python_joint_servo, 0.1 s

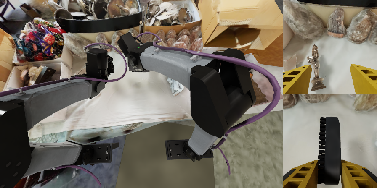R joints 34 113 82 -33 21 33, 413 -17 85, 53 -7 -85, -7 -100 3, 30. L joints -17 92 43 14 -27 -18, 418 180 113, 82 23 -52, 27 -96 0, 61. Camera 55 -2 568, 38 -3 -93, -4 -100 2
right.servo_j([0.602, 1.974, 1.425, -0.582, 0.362, 0.584])
right.gripper.move(0.030)
left.servo_j([-0.299, 1.612, 0.746, 0.243, -0.479, -0.321])
left.gripper.move(0.061)

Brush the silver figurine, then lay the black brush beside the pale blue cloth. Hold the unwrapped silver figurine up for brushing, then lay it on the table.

right.servo_j([0.602, 1.974, 1.431, -0.584, 0.364, 0.584])
right.gripper.move(0.023)
left.servo_j([-0.269, 1.646, 0.910, -0.172, -0.492, -0.455])
left.gripper.move(0.062)
